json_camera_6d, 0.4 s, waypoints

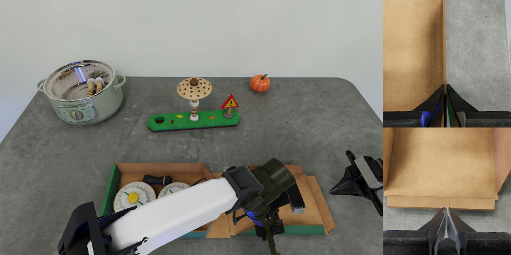R 379 172 577, -57 53 63, -1 -77 64, 0. L 198 244 528, 49 63 60, 0 69 -73, 2. Camera 605, 0 -65 -76
{"right": {"position": [0.379, 0.172, 0.577], "rotation": [-0.821, -0.359, -0.444, -0.012, -0.767, 0.642], "gripper": 0.000}, "left": {"position": [0.198, 0.244, 0.528], "rotation": [0.872, -0.356, -0.335, 0.001, 0.687, -0.727], "gripper": 0.002}}

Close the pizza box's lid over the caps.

{"right": {"position": [0.386, 0.158, 0.563], "rotation": [-0.816, -0.372, -0.442, -0.013, -0.754, 0.657], "gripper": 0.000}, "left": {"position": [0.174, 0.215, 0.495], "rotation": [0.657, -0.526, -0.540, -0.036, 0.693, -0.720], "gripper": 0.000}}
